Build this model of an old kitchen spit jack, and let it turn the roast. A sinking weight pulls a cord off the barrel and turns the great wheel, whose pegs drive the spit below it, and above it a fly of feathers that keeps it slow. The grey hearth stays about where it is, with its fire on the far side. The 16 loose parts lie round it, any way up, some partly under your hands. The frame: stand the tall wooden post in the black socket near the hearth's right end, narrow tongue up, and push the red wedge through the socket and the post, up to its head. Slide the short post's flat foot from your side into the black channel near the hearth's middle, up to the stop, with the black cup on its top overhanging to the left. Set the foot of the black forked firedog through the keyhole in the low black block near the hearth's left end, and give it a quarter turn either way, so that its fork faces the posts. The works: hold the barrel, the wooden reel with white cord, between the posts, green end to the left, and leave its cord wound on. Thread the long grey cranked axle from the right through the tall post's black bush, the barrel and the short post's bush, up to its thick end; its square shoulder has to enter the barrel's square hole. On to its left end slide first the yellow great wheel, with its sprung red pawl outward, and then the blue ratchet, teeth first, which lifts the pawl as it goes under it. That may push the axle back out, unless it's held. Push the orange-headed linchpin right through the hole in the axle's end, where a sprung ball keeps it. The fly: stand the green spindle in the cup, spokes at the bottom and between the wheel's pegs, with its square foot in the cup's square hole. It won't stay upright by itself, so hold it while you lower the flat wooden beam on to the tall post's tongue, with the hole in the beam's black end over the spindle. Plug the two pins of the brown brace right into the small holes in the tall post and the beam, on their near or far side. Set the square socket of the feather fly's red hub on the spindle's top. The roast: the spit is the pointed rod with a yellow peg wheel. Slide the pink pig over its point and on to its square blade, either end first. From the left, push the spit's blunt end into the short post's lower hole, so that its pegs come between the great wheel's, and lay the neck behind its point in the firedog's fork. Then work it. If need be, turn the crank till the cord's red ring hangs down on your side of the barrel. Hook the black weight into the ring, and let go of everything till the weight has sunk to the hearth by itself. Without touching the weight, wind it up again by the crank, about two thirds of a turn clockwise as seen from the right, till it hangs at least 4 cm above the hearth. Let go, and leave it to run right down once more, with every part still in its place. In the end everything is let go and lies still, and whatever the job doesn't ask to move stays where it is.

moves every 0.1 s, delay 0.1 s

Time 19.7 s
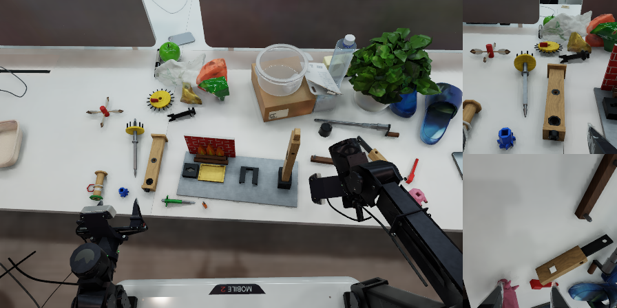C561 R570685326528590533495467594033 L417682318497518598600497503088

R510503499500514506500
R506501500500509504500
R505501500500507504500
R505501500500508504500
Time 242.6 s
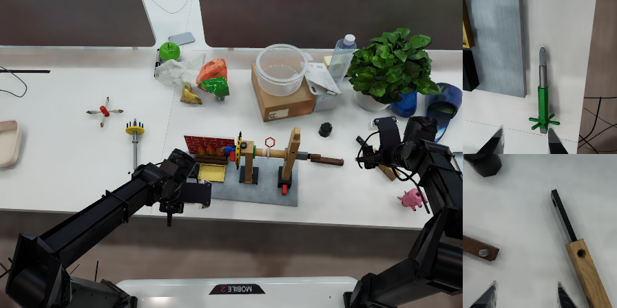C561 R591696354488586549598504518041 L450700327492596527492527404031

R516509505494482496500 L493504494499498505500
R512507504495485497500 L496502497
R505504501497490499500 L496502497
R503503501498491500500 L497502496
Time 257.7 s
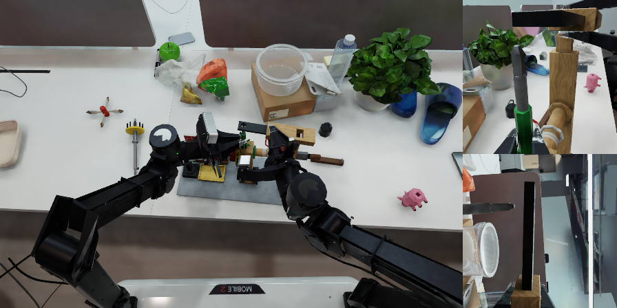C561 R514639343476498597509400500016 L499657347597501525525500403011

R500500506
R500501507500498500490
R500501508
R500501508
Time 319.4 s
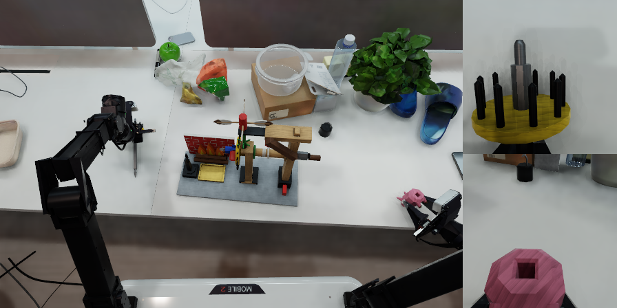C561 R615706325448527581585500553040 L409712385496591542599500510012

R501498501501500499461 L500501500500500500488
R501498501
hold
hold
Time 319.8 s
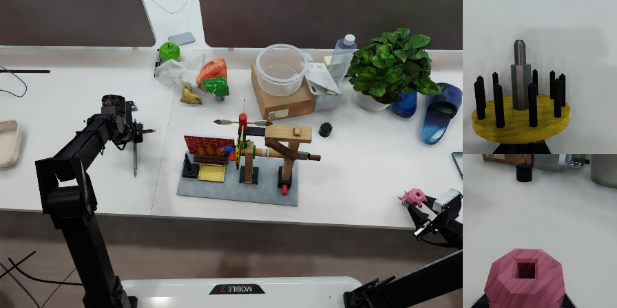C561 R616706325449527582585500553040 L409712385496591542600500510012

hold
R500488500 L500489500
R500477500 L500478500
R500470500 L500469499
R499470500 L500463500
R499482499 L500473500
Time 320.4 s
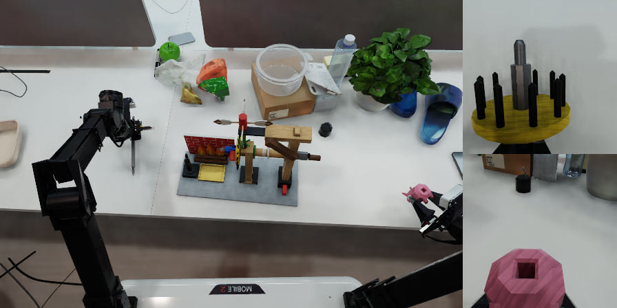C561 R616697325449527582585498553040 L408706384496591541599500510012

R499494499 L500487499
L501495499
L501495500
L501495500
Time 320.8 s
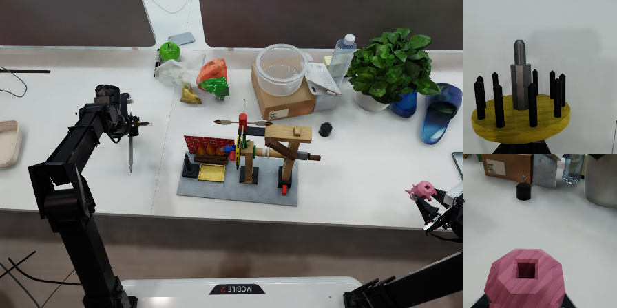C561 R616694325449526582585499553040 L408702384496591541599500510012

L501495501
L501495501
L501495501
L500497501
L500498500
hold
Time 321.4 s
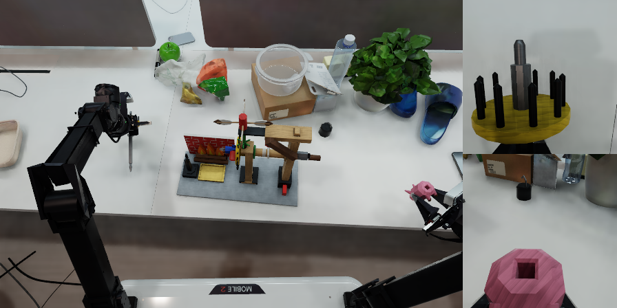C561 R616694325449526582585499553040 L408701384496591542599500510012

hold
hold
hold
R493495502501498497490 L496488494502507500490
R487489504503495493490 L492474488503513501490
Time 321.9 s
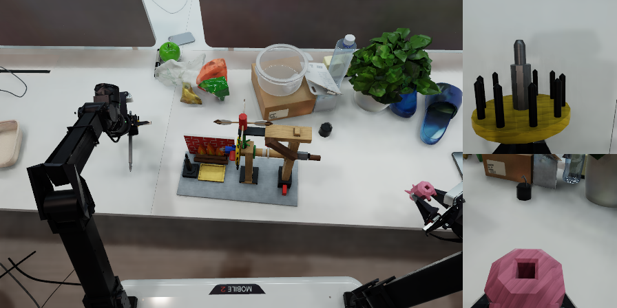C561 R615694325449526582585499553040 L409700384496591542600500509012

R488488505503495492490 L491473489504513501490
R486486505504494490490 L496476488504516501490
R482484506505494489490 L503479484504520501490
R480481507506493487490 L507477482505523501490
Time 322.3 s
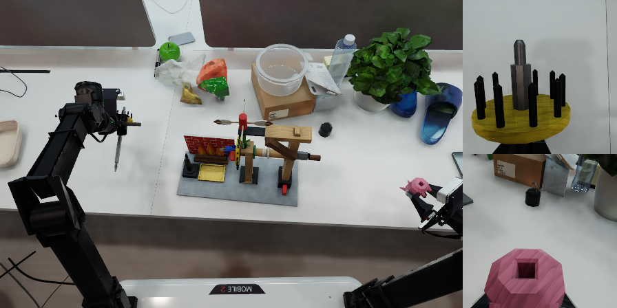C561 R610690327446528579580489559040 L406690380503588547600501492012

R481482507506493487490 L509475483507523501490
R481482507506493488490 L511478482507522501490
R480482507507492488490 L514480482506522501490
R480482508508492488490 L515481483507522501490
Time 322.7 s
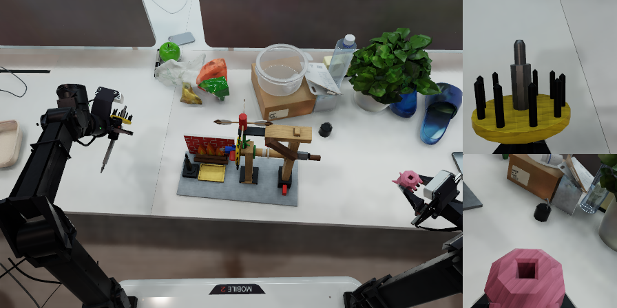C561 R602683329443530576571473564040 L409680373515584553594504466012

R481482507508493488490 L516482483508523501490
R481481508508493488490 L517483482508522501490
R481481508508493488490 L518483482508522501490
R481481508509494489490 L520483482508522501490
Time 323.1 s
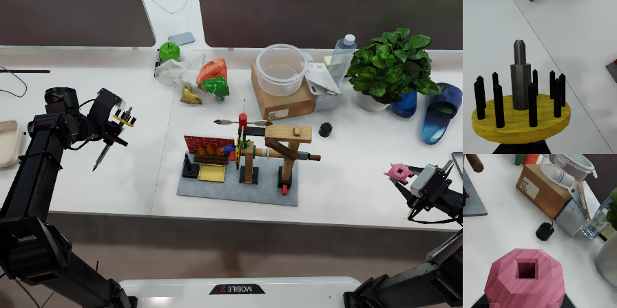C561 R593676332439531573559456568040 L414672367528579555582510444012

R481482507509494490490 L521483481509522501490
R481481508509494490490 L522484481510522501490
R481480509510493490490 L522485482510522500490
R481479509510493490490 L523485482510522500490
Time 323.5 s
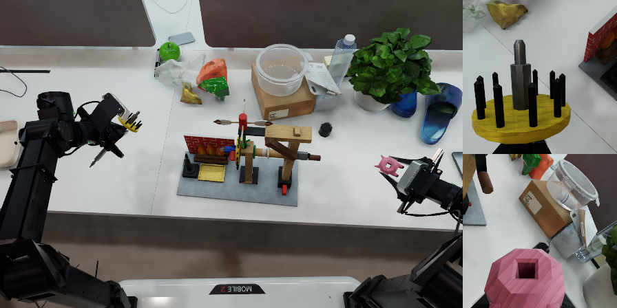C561 R585669334437531571547442567040 L421664360540573556565520427012

R481480509510494491490 L523486482510521500490
R481479508511494491490 L524486481510521500490
R482480509512494491490 L526486481511521500490
R482480509512494491490 L527487481511521499490
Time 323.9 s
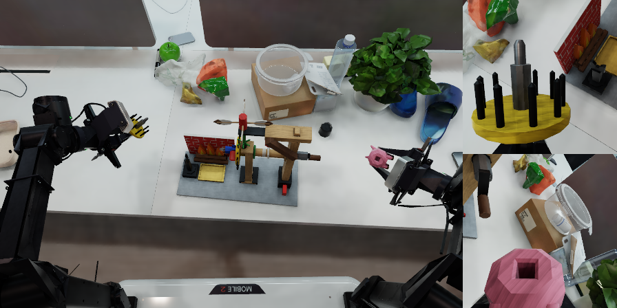C561 R577662336433529569534430563040 L428658354552566554545532417012

R481479509512494491490 L527486481511521499490
R482479508512495492490 L525488482511520499490
R486482508510496493490 L523490484509517498490
R490486507509497494490 L519492487507514498490
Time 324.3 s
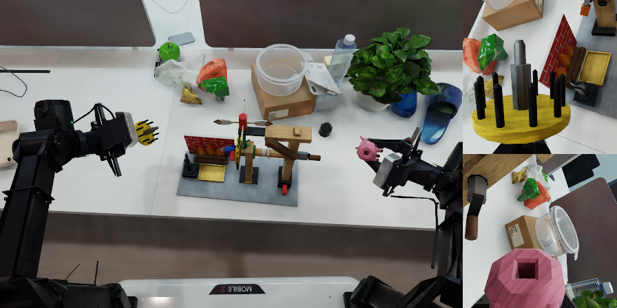C561 R569656339430526567522419555040 L437653348563560549524545414012

R495490505506498496490 L513496492504509498490
R496490505506498497490 L511497493503508498490
R495490505505498497490 L511497493503507498490
R494489505506498497490 L511496493503507497490
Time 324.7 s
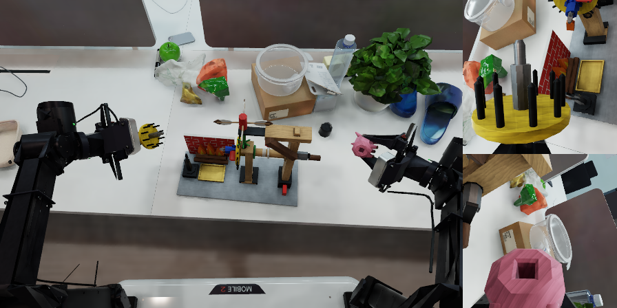C561 R566653340429525565518416551040 L441651345568557546515551415012

R495489504506499497490 L510496494503507497490
R496489504506499497490 L510497495503507498490
R496491504505499497490 L510498494503507498490
R496492504505499497490 L510497493503506497490
